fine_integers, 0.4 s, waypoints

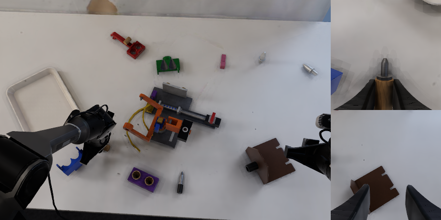R 225 -316 249, 61 -8 -79, -11 -99 2, 38. L 281 223 18, 8 24 -97, 94 -33 0, 18. Camera -1 -14 873, 43 4 -90, 6 -100 -2
22492,-31594,24920,29195,-1494,10033,3819,28149,22320,1759,-24313,-17176,-3075,1816

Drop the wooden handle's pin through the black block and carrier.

22474,-31578,24908,29167,-1455,10051,3782,28125,22719,4559,-24269,-17235,-3180,0
